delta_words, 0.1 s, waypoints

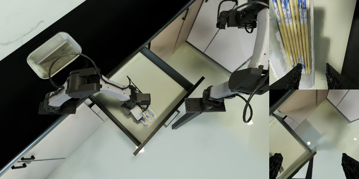R 404 581 527, -3 90 44, 100 3 2, 94. L -38 983 257, -4 100 1, -74 -2 -67, 41. Camera 894, -1 93 36, 100 1 0

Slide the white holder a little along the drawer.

L right 6 down 37 near 3 tipright 1 close 1
